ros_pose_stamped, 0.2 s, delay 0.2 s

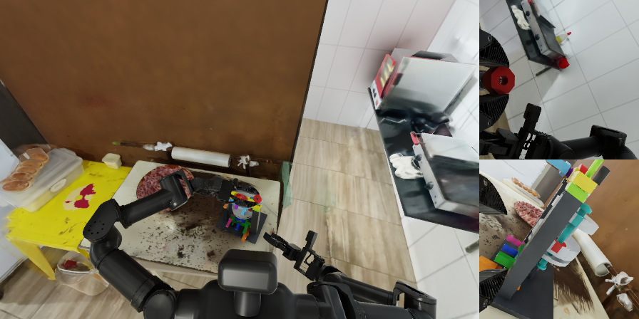R 361 -114 163, 66 71 -26, 33 -57 -75, 64. L 398 -31 418, -4 -96 -28, -91 16 -39, 31. Camera -121 26 1207, 68 1 -73, 4 -100 2
right_pose: {position: {x: 0.3608, y: -0.1143, z: 0.1626}, orientation: {x: -0.792, y: 0.025, z: -0.399, w: 0.461}}
right_gripper: {position: 0.0636}
left_pose: {position: {x: 0.3984, y: -0.0308, z: 0.4177}, orientation: {x: 0.422, y: -0.681, z: 0.494, w: 0.338}}
left_gripper: {position: 0.0314}

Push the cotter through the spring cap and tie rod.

right_pose: {position: {x: 0.3647, y: -0.1179, z: 0.1419}, orientation: {x: -0.825, y: 0.043, z: -0.425, w: 0.370}}
right_gripper: {position: 0.0635}
left_pose: {position: {x: 0.4248, y: -0.0367, z: 0.4299}, orientation: {x: 0.449, y: -0.704, z: 0.405, w: 0.373}}
left_gripper: {position: 0.0000}
